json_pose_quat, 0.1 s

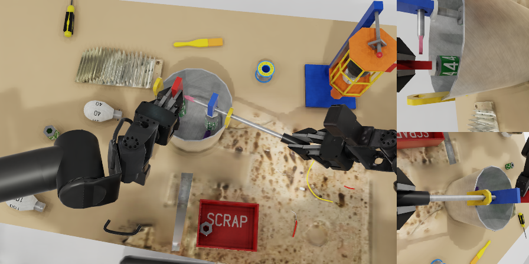R 410 -189 181, 18 69 -70, 95 -31 -6, 20. L 481 88 203, 81 -27 -52, 31 95 0, 12. Camera 159 1 1087, 27 3 -96, 10 -99 0
{"right": {"position": [0.410, -0.189, 0.181], "rotation": [0.249, -0.753, -0.532, -0.297], "gripper": 0.020}, "left": {"position": [0.481, 0.088, 0.203], "rotation": [0.486, 0.138, 0.860, -0.077], "gripper": 0.012}}

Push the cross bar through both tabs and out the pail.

{"right": {"rotation": [0.249, -0.752, -0.532, -0.298], "gripper": 0.000}, "left": {"position": [0.476, 0.076, 0.202], "rotation": [0.486, 0.138, 0.860, -0.078], "gripper": 0.000}}
